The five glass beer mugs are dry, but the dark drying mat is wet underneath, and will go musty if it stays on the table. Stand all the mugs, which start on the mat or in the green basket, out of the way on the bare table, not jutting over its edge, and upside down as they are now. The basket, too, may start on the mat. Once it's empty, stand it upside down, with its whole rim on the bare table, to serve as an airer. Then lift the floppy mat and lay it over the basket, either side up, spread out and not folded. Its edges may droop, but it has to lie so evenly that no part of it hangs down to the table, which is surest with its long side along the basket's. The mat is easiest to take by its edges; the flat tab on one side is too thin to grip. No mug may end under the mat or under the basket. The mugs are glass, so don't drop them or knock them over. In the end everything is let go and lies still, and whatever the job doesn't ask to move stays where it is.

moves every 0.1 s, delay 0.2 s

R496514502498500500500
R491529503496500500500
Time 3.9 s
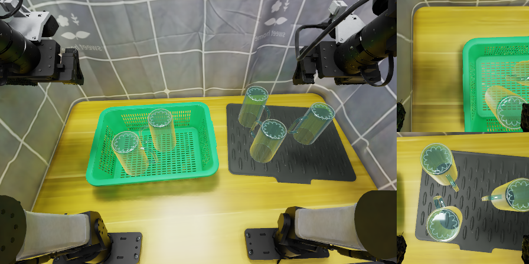C554 R565574339494589546600503507094 L428576336497589546600501505094

R488540505495500500500
R490526505
R490520503502502499500
R489521499503502498500
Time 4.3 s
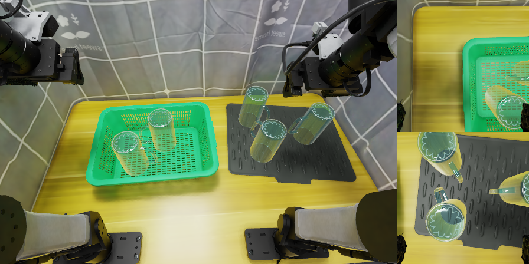C554 R563585339492592537599505509094 L428576336497589546600501505094

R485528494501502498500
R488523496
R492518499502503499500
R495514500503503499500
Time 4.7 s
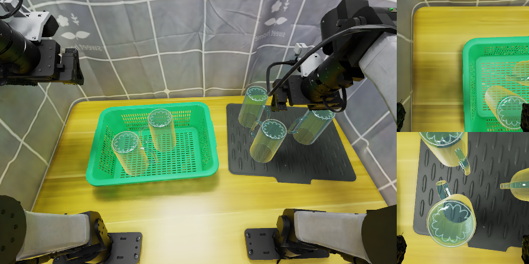C554 R559594337493594535599504509094 L428576336497589546600501505094

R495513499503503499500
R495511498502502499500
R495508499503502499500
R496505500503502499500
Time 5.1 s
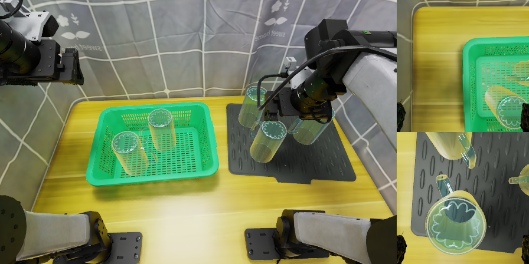C554 R557602336494594532600503508094 L428576336497589546600501505094

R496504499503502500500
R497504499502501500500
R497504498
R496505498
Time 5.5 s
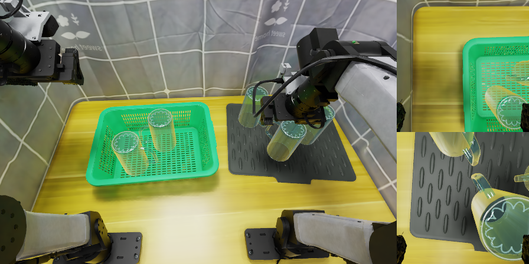C554 R555606335495595532600502508094 L428576336497589546600501505094

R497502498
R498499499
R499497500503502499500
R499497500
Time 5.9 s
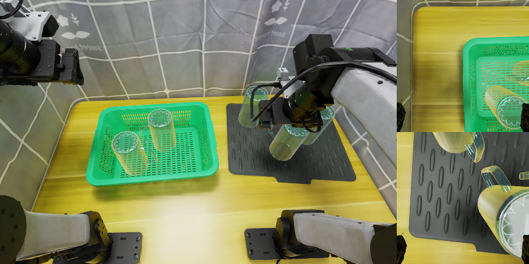C554 R555608335495595531600502508094 L428576336497589546600501505094

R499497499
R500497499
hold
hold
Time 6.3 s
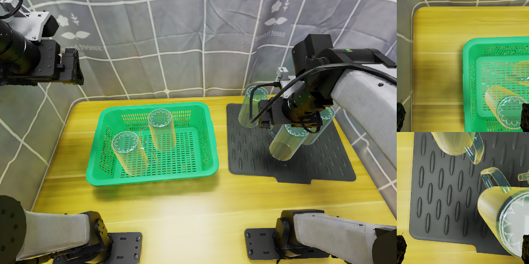C554 R554607335496594533600502507094 L428576336497589546600501505094

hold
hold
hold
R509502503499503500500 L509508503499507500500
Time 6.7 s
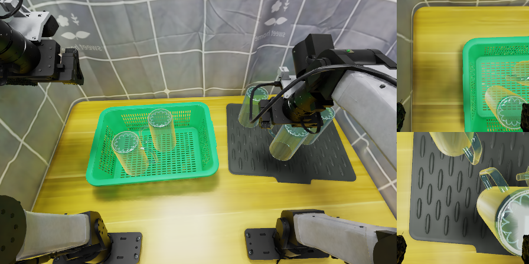C554 R555607335497594534600501506094 L428576336497589546600501505094

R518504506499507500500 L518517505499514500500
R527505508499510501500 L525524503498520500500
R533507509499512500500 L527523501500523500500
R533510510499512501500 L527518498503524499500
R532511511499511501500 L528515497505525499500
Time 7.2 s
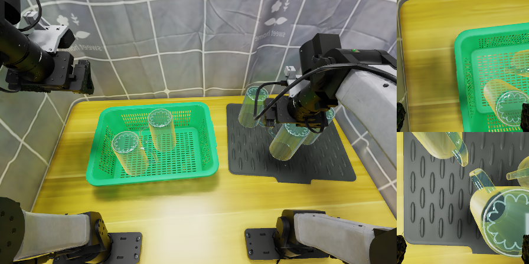C554 R559607336499594534600501499094 L432583336501592540600501494094

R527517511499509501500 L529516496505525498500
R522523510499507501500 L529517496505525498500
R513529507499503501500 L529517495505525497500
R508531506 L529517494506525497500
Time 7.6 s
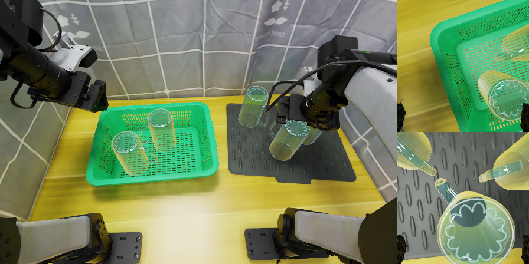C554 R569609338504594534599501486094 L438590334508592538597501476094

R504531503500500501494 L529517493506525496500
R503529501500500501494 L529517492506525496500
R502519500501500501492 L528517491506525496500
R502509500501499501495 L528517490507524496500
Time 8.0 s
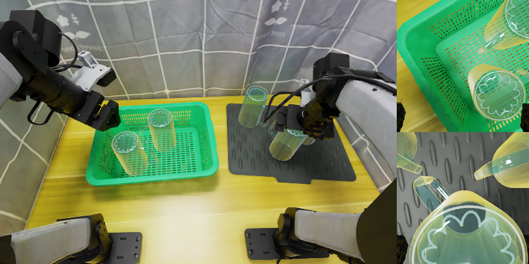C554 R571619338505594533599501483092 L445599331517592535590500456094

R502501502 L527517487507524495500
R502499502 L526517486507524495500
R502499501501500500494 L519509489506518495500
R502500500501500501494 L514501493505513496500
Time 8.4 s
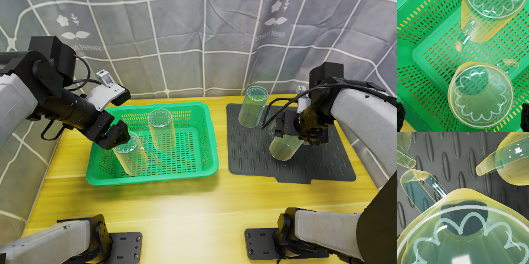C554 R571624337505595532599501483084 L452607326527591532577499436094

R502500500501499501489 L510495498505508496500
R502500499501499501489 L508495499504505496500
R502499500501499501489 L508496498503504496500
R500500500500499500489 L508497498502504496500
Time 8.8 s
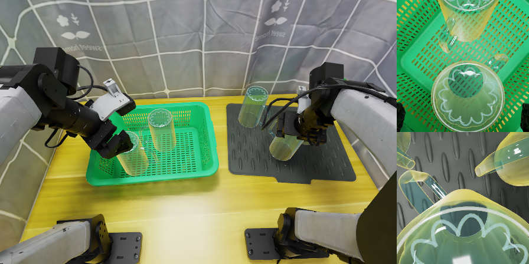C554 R571624337505594533599501483073 L454610324531590531570501429094

R497489494500498500494 L508497497502504496500
R493479487500498500494 L506497498501503496500
R488476479500493500494 L504498498501502497500
R485477475499489501504 L503499499
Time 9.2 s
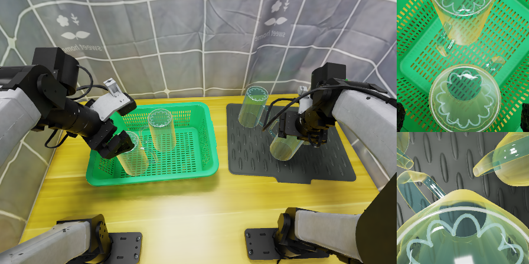C554 R572624337505594533599501483071 L455609324533589532569501427094

R481484468499483501500
R477491462498478501500
R479496467497481502500
R477502462495479502500
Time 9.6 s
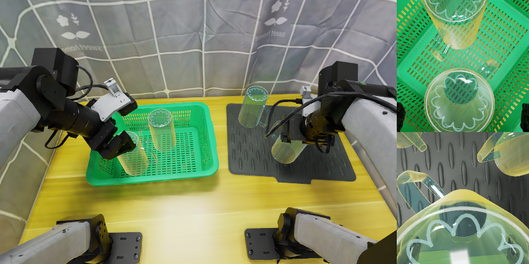C554 R569617330504593536599500490071 L456608323536588532567499426094

R476505460494477502500
R472506454495474502500
R470504452495473503500
R467504455495472503500
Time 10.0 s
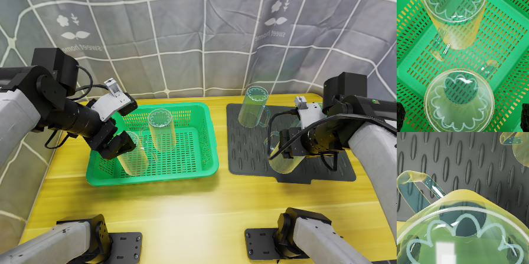C554 R564616319498593537599498511071 L456608323536588532567499426094

R466505456494471503500
R464506460493471503500
R464505462493472503500
R462504468494473503500
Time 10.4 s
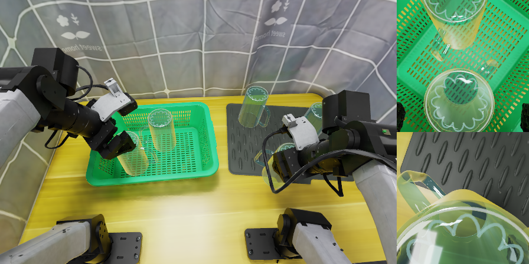C554 R556616307489593536593497536071 L456608323536588532567499426094

R461504471494475502500
R459504474494477502500
R460504477494481501500
R470504483495489499500
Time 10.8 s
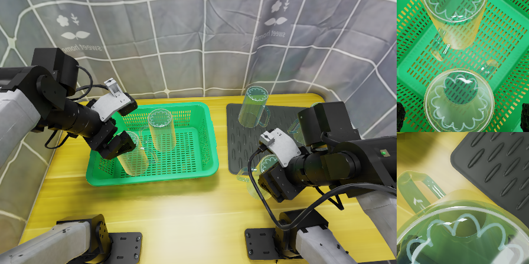C554 R545616300479593531578497562071 L456608323536588532567499426094

R473505486497493499500
R474505489498495499500
R475505490499495499500
R480503494500498499500
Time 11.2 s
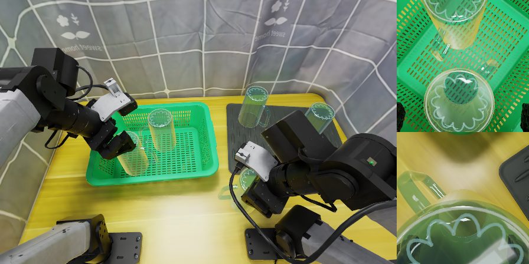C554 R532617291470594519557502582071 L456608323536588532567499426094

R487508498
R492511500501503500500
R495513501501503500500
R496510501
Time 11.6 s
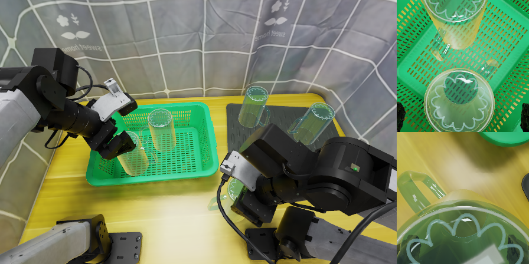C554 R526619287469594515550503587071 L456608323536588532567499426094

R495504502
R495503503
R496505504
R497507503
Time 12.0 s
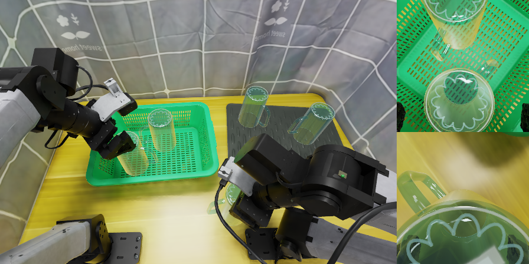C554 R525623286470594514550503586071 L456608323536588532567499426094

R497507503
R497504503
R497501504
R497500503
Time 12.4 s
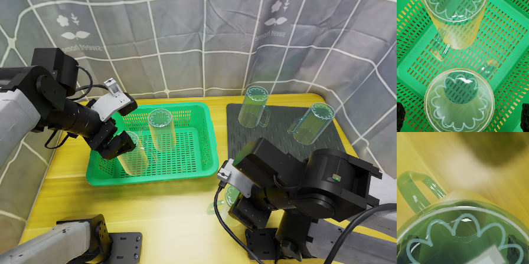C554 R525625286470594515551503586071 L456608323536588532567499426094

R498500503
R498500503
R498500502
R498500502
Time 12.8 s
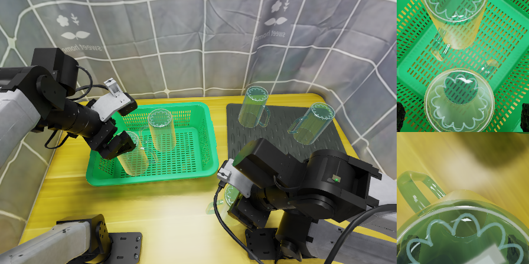C554 R525625286469594515551503586071 L456608323536588532567499426094

hold
hold
hold
hold
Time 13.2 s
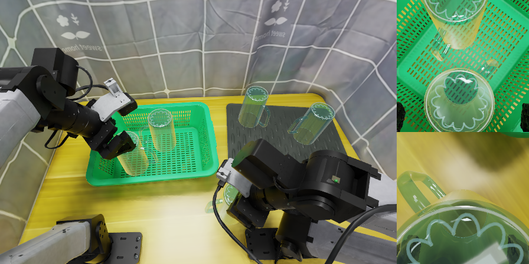C554 R525625287469594517552502586071 L456608323536588532567499426094

hold
hold
hold
R500500500500499499523 L499508505
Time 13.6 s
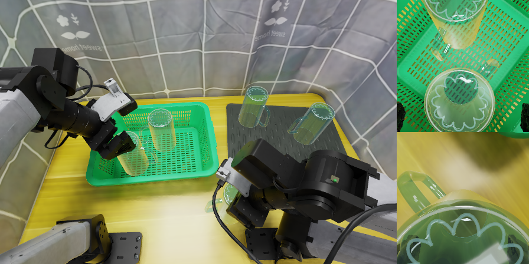C554 R525625287469594517552502585071 L456608323536588532567500426094

R500500499500499499523 L497516510
R501499499500499499515 L497523511
L497525512
R504484498 L499520512503501501500
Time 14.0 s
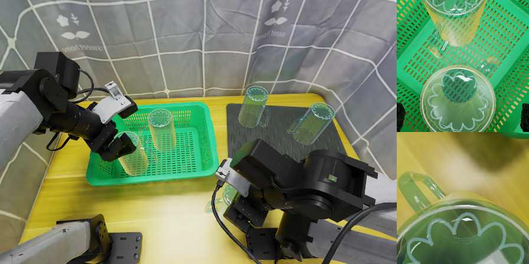C554 R524626287470594517552502586093 L456612323536588530568497426094

R507469496 L499515512504501501500
R510456494 L499513512505501501500
R511464494 L500510511504501501500
R507472502498503497500 L500511508504501501494
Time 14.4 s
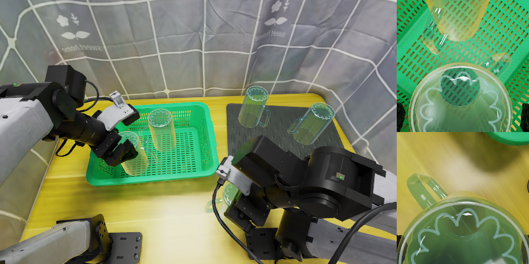C554 R524620287468593518551501586093 L455619323536589529568496427094

R500477510496506495500 L500511507504501501494
R496478513497506496500 L501512505503501501492
R493479522498508498500 L501506505504501501495
R495482528499511499500 L501500506505501500500
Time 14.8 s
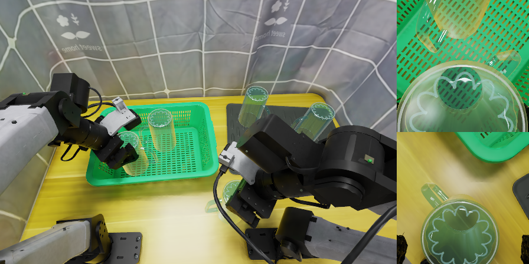C554 R523610289469593519554501584093 L455623323535589528568496427088

R493480536499514500500 L501497505505501500500
R492483529499510501500 L501496505505501500500
R493485529501509502500 L501496505504501500494
R493486530501509502500 L501497506504501500494
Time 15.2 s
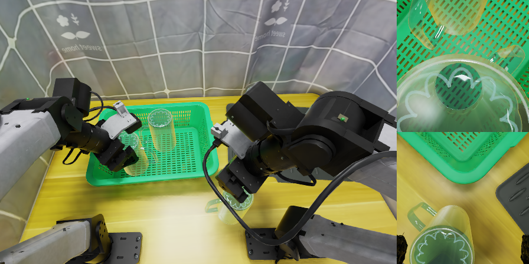C554 R521606299475595520565501576093 L455625322535589529568497427084

R495484538502511503500 L501498506504501500489
R496484545502512503500 L501498506504501500489
R498486548502513503500 L501498506503501500489
R498487535502508503500 L501498505503501500489
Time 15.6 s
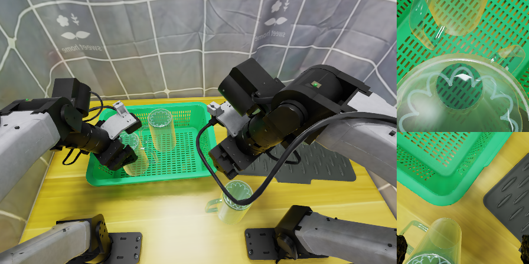C554 R520604307478595521573501569093 L455625322535589529568497427076

R498489528502506503500 L502484500503501500494
R500490523502505503500 L503470494503501500494
R501491525502506502500 L503457489502501500494
R501492520502504502500 L503461490501501500504
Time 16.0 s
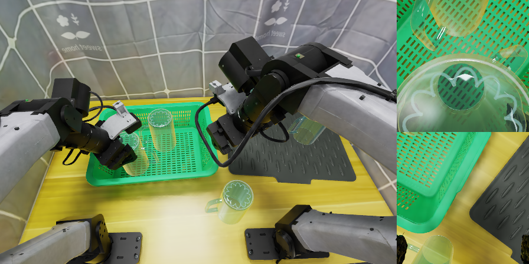C554 R520603320481595525581501558093 L455624322535589531568498427071

R501492520502504502500 L503462490
R503492522502505502500 L503463489496501499500
R504492526502506502500 L503455491496501499500
R503493521502504502500 L503464493496501499500
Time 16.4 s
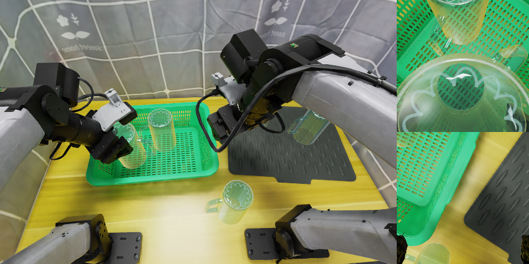C554 R521602325483595526584501554093 L455614322534587535568503427071

R505493524502505502500 L508469488494504499500
R507493530502507502500 L512470484493507499500
R512494540502509502500 L520473476494514499500
R515496544502510502500 L525480469496519499500
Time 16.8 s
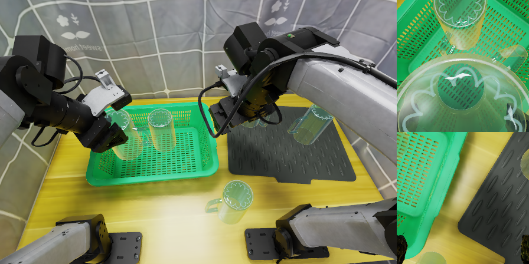C554 R523602331484595527587501549093 L455601322534587536568504427071

R513496537502508502500 L524492468495518499500
R514496536502508502500 L526494464495519498500
R516497537502508502500 L528492462497521498500
R515497534502507502500 L525493466498519497500
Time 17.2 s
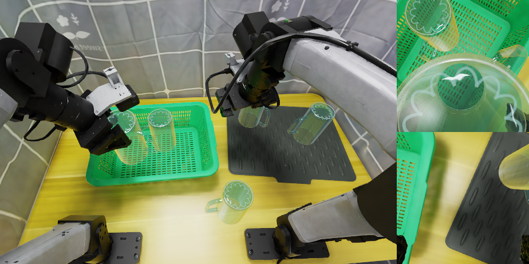C554 R528603344488595528593501537093 L461596316537589528556502417071

R518500535502508502500 L526494464498520497500
R521500535502508502500 L527496462497521497500
R519499532503507502500 L526498465496520498500
R522501533502507502500 L525500464495519498500
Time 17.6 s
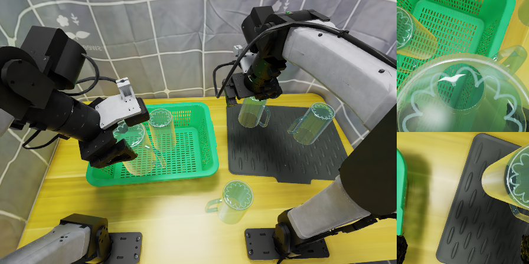C554 R534604354491595529596501527093 L468594308542588522539504408071

R524502534502507501500 L526501464494520498500
R522501531502507501500 L523501467494517498500
R523503528502506501500 L522503469494515499500
R522502525502506501500 L522505471494513499500
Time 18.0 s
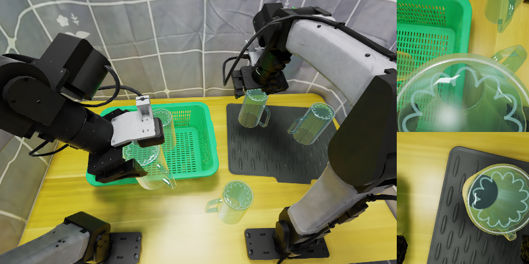C554 R542607363494595531598501518093 L476594298546588512516505401071

R517500519502504502500 L522511472495513499500
R510498513502502502500 L521515477497511499500
R504496506 L517520484499507499500
R501496505 L515522490500505499500
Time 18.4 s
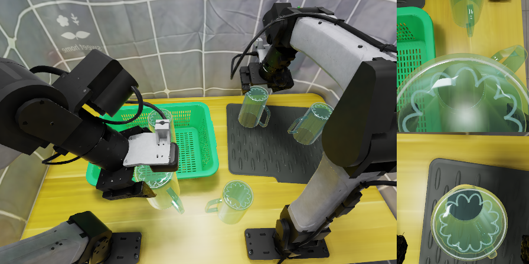C554 R548609369496595531599501511093 L483597289546589499498500400071

R501496505 L509529495
R502496505 L506534496
R501496505 L503535498
R501496505 L504529500502499497500
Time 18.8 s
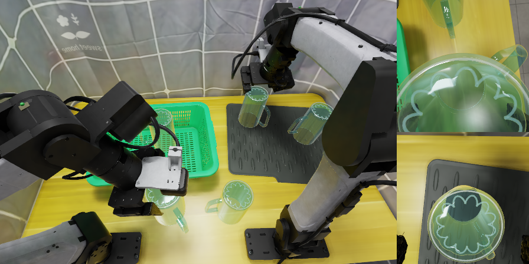C554 R548609369496595531599501511093 L486607284545589494490498400071

R500497503 L505523503502499497500
L506518504502500497500
L505514504502500497500
L505510503502500497500
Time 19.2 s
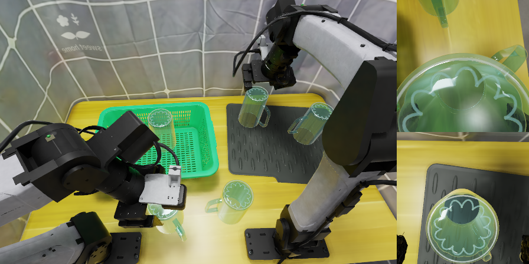C554 R549607370496594533599501511093 L485618282545589494491497400071

L504508502502500497500
L504504502
L504504501
L504504501
